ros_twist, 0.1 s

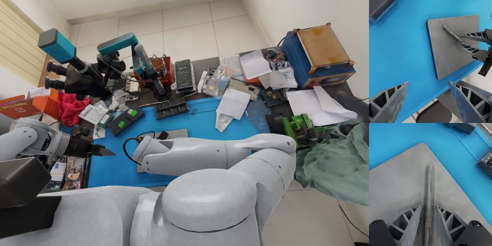R 243 6 27, 38 22 -90, 76 -63 16, 19. L 209 182 97, -12 -52 -85, -20 -82 53, 59. Camera 41 -209 709, 39 12 -91, -10 -98 -17

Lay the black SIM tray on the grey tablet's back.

right_twist: {linear: {x: 0.083, y: -0.100, z: 0.080}, angular: {x: 0.12, y: 0.03, z: 0.02}}
right_gripper: {position: 0.027}
left_twist: {linear: {x: 0.000, y: 0.000, z: 0.000}, angular: {x: 0.00, y: 0.00, z: 0.00}}
left_gripper: {position: 0.060}
